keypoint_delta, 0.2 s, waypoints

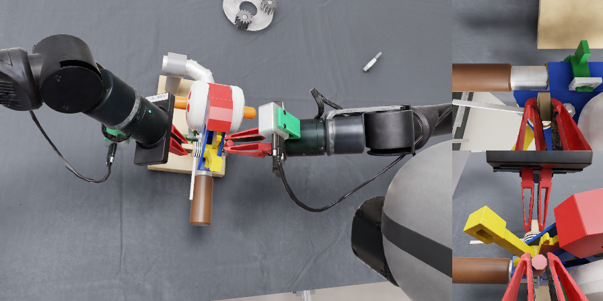R 132 493 190, -88 48 4, 3 -2 100, 10. L 55 531 193, 63 78 -3, 5 0 100, 9. Camera 700, 22 92 33, 97 -24 0

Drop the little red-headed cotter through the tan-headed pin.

R503502500501500510500501490 L503501500501498491502498509
